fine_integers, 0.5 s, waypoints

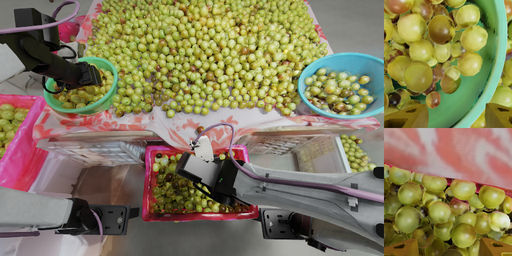R 177 -22 384, 44 18 -88, 31 -95 -4, 42. L 412 354 527, 45 6 -89, 23 -97 5, 38. Camera 55 -1 940, 42 2 -91, 2 -100 -2
17732,-2219,38409,-29071,-4433,-7280,4157,41241,35357,52685,-30210,-3715,-7405,3824

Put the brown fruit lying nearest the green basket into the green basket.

28415,-2598,44610,-30288,-5530,-3835,4148,34379,29906,44630,-30391,-6143,-6779,3818
